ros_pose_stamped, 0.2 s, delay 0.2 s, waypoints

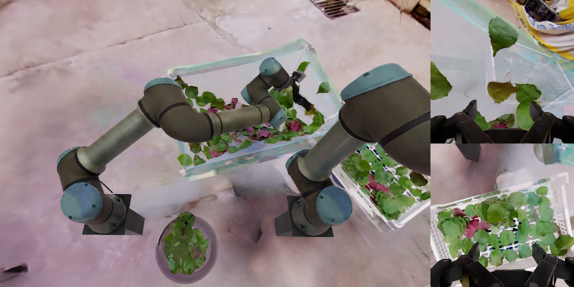R 296 -777 538, 1 0 -100, 96 26 1, 87. L 494 -439 474, -8 -70 -71, -83 -35 44, 85. Camera -164 -12 1363, 45 -1 -89, 1 -100 2
right_pose: {position: {x: 0.2960, y: -0.7772, z: 0.5385}, orientation: {x: 0.607, y: 0.795, z: 0.002, w: 0.002}}
right_gripper: {position: 0.0873}
left_pose: {position: {x: 0.4941, y: -0.4386, z: 0.4736}, orientation: {x: 0.809, y: -0.447, z: 0.147, w: 0.351}}
left_gripper: {position: 0.0852}

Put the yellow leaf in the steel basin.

right_pose: {position: {x: 0.2959, y: -0.7769, z: 0.5386}, orientation: {x: 0.607, y: 0.795, z: 0.001, w: 0.003}}
right_gripper: {position: 0.0876}
left_pose: {position: {x: 0.4945, y: -0.4536, z: 0.4629}, orientation: {x: 0.813, y: -0.427, z: 0.144, w: 0.368}}
left_gripper: {position: 0.0844}
